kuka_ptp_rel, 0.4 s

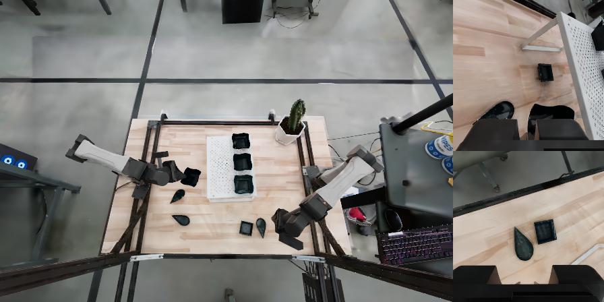R joints 30 84 62 -38 6 -31, -191 -197 132, -25 44 -86, 36 87 33, 19. L joints -6 44 29 -40 -37 -95, -2 237 122, 44 -61 -65, -17 -77 61, 0. Camera -252 24 1051, 39 0 -92, 2 -100 0

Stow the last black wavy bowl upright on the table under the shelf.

R: PTP_REL {A1 2.55, A2 1.58, A3 -4.23, A4 4.98, A5 -0.20, A6 -2.61}
R: GRIP(21.3)
L: PTP_REL {A1 1.55, A2 9.50, A3 -5.62, A4 14.10, A5 -0.39, A6 0.02}
